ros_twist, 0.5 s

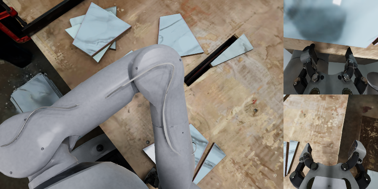R 453 -343 164, 78 21 -59, 28 -96 2, 121. L 150 -53 10, -17 -4 -98, 33 -94 -2, 90. Camera 180 129 753, 14 18 -97, 82 -57 2

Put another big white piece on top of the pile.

right_twist: {linear: {x: 0.000, y: 0.000, z: 0.000}, angular: {x: 0.00, y: 0.00, z: 0.00}}
right_gripper: {position: 0.121}
left_twist: {linear: {x: 0.080, y: -0.003, z: 0.001}, angular: {x: 0.01, y: -0.04, z: 0.12}}
left_gripper: {position: 0.090}
